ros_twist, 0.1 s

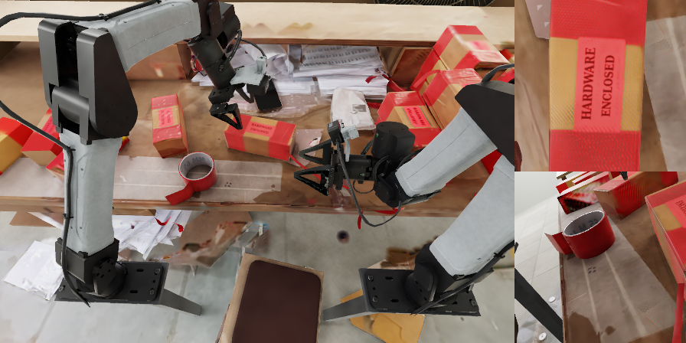R 252 -89 89, 17 97 -16, 90 -22 -38, 97. L 385 54 129, -10 -42 -90, -97 24 0, 97. Camera -82 1 553, 56 3 -83, 3 -100 -1

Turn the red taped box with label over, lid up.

right_twist: {linear: {x: 0.001, y: -0.003, z: 0.017}, angular: {x: 0.02, y: 0.07, z: -0.01}}
right_gripper: {position: 0.098}
left_twist: {linear: {x: 0.028, y: 0.011, z: -0.001}, angular: {x: 0.02, y: -0.06, z: -0.03}}
left_gripper: {position: 0.098}
